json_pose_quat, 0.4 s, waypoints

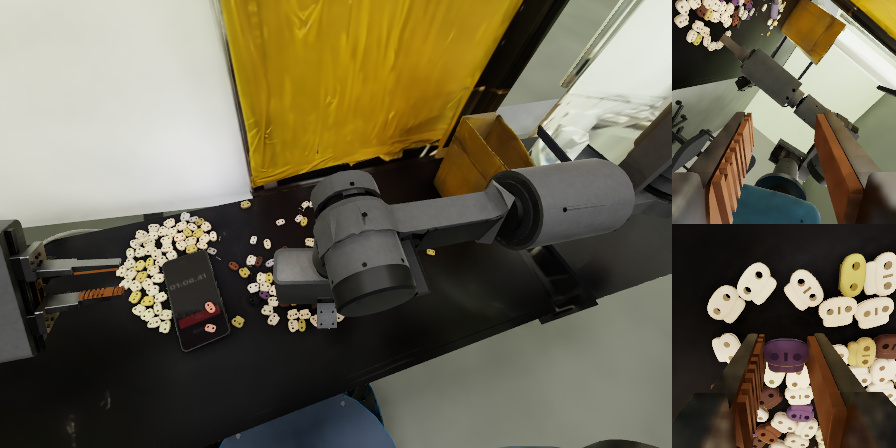R 370 -85 36, 0 0 -100, 20 98 0, 18. L 402 157 195, 2 -97 -24, 61 -17 77, 27. Base. Head -16 60. Camera 228 -15 548, 47 -22 -86, -26 -96 10
{"right": {"position": [0.370, -0.085, 0.036], "rotation": [0.001, 0.102, 0.995, 0.000], "gripper": 0.018}, "left": {"position": [0.402, 0.157, 0.195], "rotation": [0.588, 0.741, 0.262, -0.192], "gripper": 0.027}, "base": [0.000, 0.000, 0.000], "head": [-0.278, 1.048]}

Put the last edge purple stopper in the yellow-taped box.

{"right": {"position": [0.485, -0.206, 0.092], "rotation": [0.046, 0.328, 0.942, -0.056], "gripper": 0.013}, "left": {"gripper": 0.028}, "base": [0.000, 0.000, 0.002]}
